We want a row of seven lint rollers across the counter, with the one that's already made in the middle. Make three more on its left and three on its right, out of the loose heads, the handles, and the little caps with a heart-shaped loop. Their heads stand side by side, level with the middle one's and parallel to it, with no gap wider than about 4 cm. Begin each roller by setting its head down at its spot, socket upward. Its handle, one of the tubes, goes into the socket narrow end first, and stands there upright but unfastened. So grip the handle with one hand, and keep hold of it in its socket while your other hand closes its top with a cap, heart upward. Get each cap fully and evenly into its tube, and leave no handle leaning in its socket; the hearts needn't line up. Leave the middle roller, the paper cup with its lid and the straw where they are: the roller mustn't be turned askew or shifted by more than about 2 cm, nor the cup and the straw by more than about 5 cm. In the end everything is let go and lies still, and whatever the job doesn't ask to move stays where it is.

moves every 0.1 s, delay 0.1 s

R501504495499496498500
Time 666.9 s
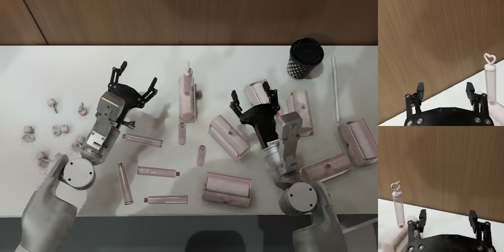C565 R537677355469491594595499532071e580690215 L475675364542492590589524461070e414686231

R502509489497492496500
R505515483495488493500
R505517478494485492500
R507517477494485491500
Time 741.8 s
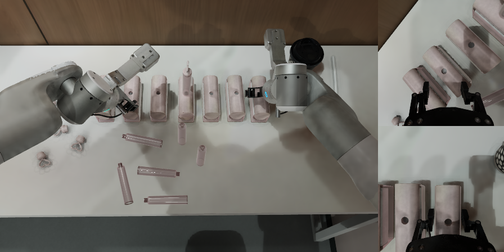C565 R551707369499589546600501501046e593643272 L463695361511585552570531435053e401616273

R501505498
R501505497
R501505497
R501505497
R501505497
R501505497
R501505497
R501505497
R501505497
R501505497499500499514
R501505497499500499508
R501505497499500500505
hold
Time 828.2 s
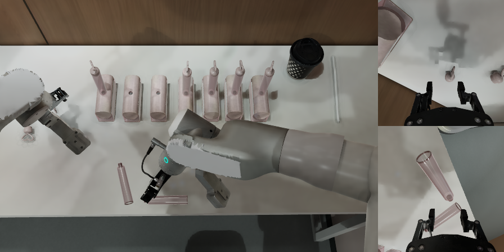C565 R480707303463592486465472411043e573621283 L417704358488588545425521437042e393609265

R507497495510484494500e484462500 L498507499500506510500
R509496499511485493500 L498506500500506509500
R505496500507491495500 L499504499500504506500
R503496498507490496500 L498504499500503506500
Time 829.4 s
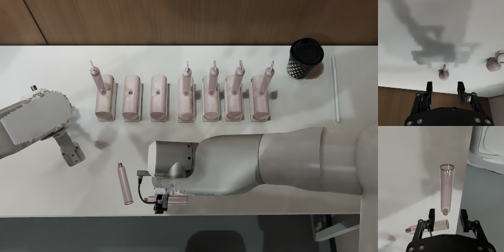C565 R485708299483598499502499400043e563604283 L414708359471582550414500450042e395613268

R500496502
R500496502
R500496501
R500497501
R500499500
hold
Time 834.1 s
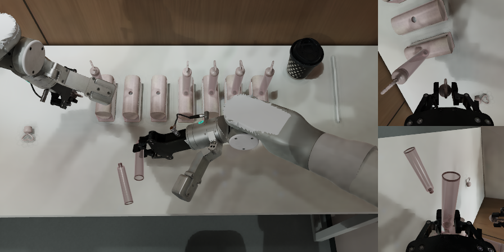C565 R473698325414551499450416521020e584629279 L436685354510596525472527408021e395608267

R499499514488515506490 L508488499499494493490
R499500514488515505490 L508488499498494493490
R498500512488514506490 L508488499498493493490
R497499512488513506490 L508488500498493493490
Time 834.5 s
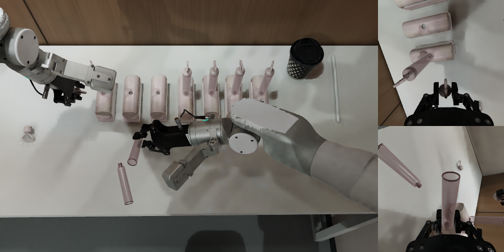C565 R472697331410543510466417545020e586634278 L440680354517596524484526405021e395607266

R498499513487514506490 L508489499498494493490e502491499
R498499514487514506490 L508489500498494493490e502491499
R498500512487513506490 L506489501498493494490
R498500513487513506490 L508489501498493493490
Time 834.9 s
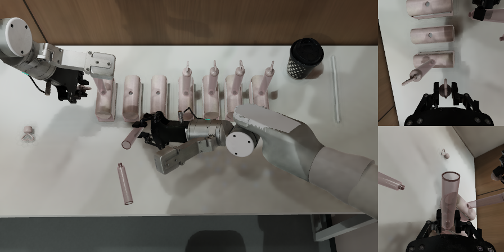C565 R471695339410536523488426566020e586638277 L444676353526594522498523403021e395605266

R498499513487513506490 L509489501498494493490
R497499513488514505490 L508491501497494493490
R496499513488514506490 L508492502497494492490
R496498512487513507490e498515496 L508492503498494492490
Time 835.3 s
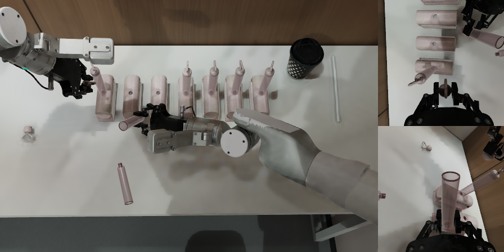C565 R471695345412533535507437577020e586641276 L447672354533592521507520402021e395605266

R497499513487512506490e497515496 L508493504498493493490e503495501
R496499513487512507490 L508493505498493493490e504494502
R496500513487513507490 L506493506498494494490
R497501514486513506490 L507494507498494494490
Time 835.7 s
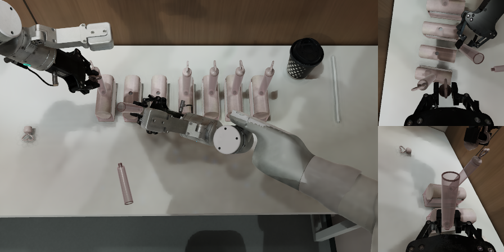C565 R470693351417532545528454584020e585646275 L451669355541589521518515403021e395605266

R496500513486513506490 L507496508498493493490
R496499514487513506490 L508497508497493493490
R496501513487513506490 L506498508497494493490
R497501512488512506490 L506498508498495494490
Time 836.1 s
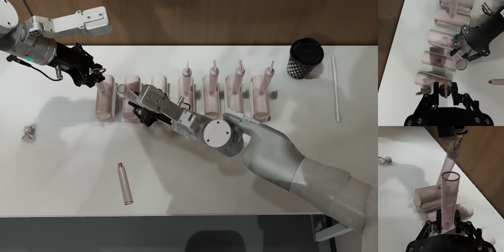C565 R469693358425534556551476583020e581649275 L455667358549584522530508405021e397606268

R497502506492507504490 L503500506499496496490
R498502505494506503490 L503500505499497496490
R499502507493507503490 L503500505499496496490
R498502506493506503490 L503500505499496497490
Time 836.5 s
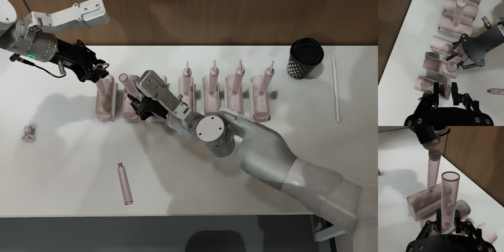C565 R468693362429536561561488578020e578651275 L456667361552582524536504407021e397608269

R498502505494505502490 L503500504499498497490
R498503505494506502490 L503500505499498497490
R498502505493506503490 L503500505499497497490
R498503503494504503490 L502500504499497498490
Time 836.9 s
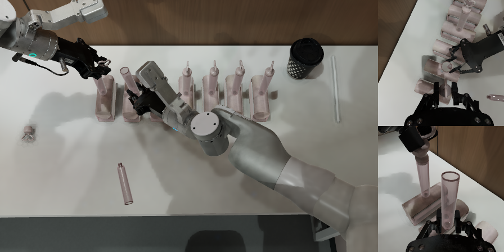C565 R468693364433538563567496574020e576652275 L457667363554580525539502408021e398609270

R499502502498502501490 L501500502
R499502500
R499502499
R500502499
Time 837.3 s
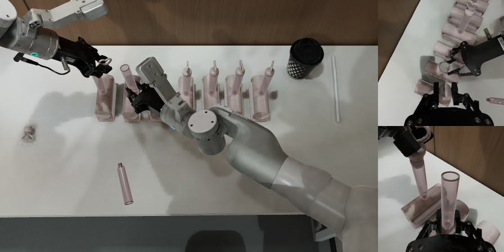C565 R467693365434539564569499572020e575653275 L457667363555580525541501409021e398610270

R500502499
R500502499
R500502499
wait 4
R496502503
R492504507 L501501500
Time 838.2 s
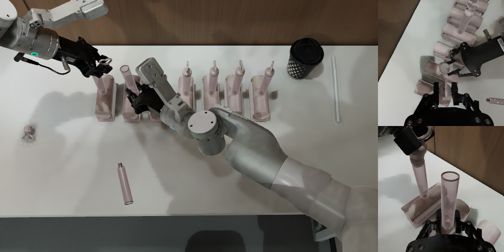C565 R467694365434539564569499572020e574653275 L457667363555580525541500409021e398610270

R490505508 L504501501
R492504507 L506501502
R495504504 L508501503
R497504502 L508502504
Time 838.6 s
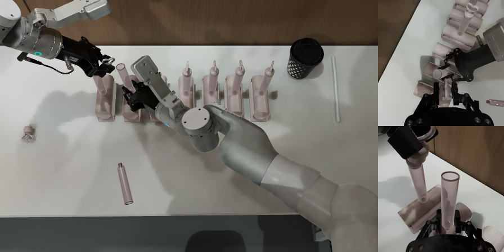C565 R464696368434539564569500572020e569654276 L459668364555580525541501409021e400610271

R498504501 L509503504
R498505501 L509504504
R499505501 L506503503
R499502500 L504503502
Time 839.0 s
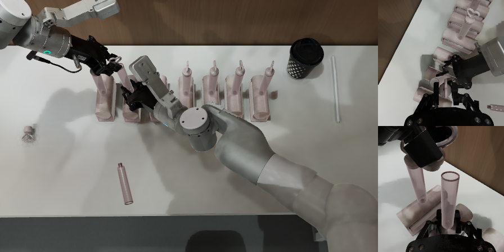C565 R463698369434539564569499572020e568654276 L463669365555580525541500409021e402611273

R499502500501500501490 L504504502
R499502500 L504504502
R500502499505499505490 L504504502
R502502498508499509490 L503505502
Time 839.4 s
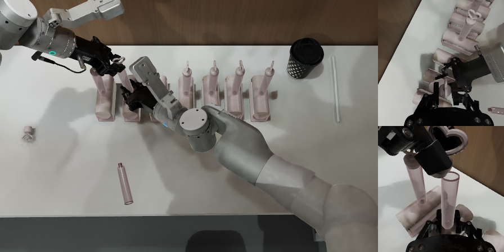C565 R463697369433536565569499572020e567655276 L464670366555580525541500409021e403611274

R505507496508500510490 L503505501
R506505497509500510490 L502505500
R504505497505500505490 L501502500
R502504499
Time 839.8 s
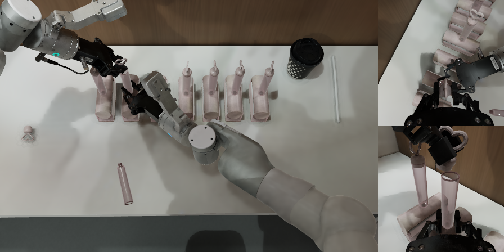C565 R464697368429518568569499573020e568660273 L464672367555580525542500409021e404612274

hold
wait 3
L501505500
L502510500500501500490
L502509500
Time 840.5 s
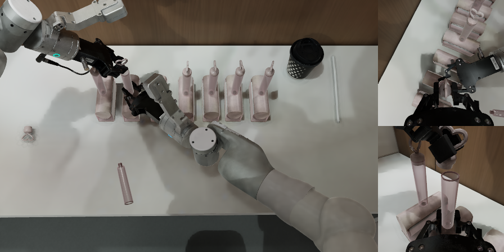C565 R464698368429517568569499572020e568661272 L465673366555579525541500409021e404613274

L501507500
L500506501
L502506500
L503506500
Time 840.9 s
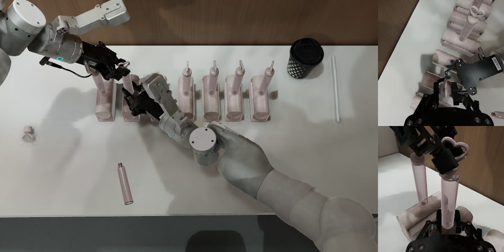C565 R464698368429517568569499572020e568661272 L466675367555579525541501409021e404614275

L503506500
L503506500500500499490
L500504500503500494490
L499503499505500489490
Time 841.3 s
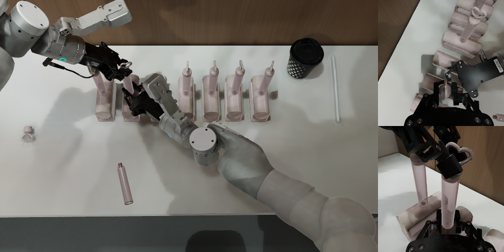C565 R464698368429517568569499572020e568661272 L467676367557578526541501409021e404615274

L497503498505500487490
L497502498505500487490
L498502498503500493490
L498502499
